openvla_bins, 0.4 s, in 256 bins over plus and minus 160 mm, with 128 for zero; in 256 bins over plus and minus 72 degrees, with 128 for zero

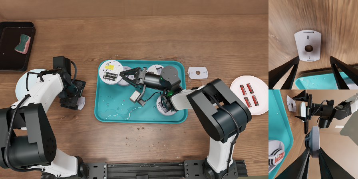R -44 -56 722, -97 -23 11, -6 -22 -97, 23. L -248 37 814, 1 30 95, 22 -93 29, 77. Camera 809, -1 -33 -94

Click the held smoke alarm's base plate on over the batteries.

128 128 128 128 128 128 0 126 130 133 128 128 127 213
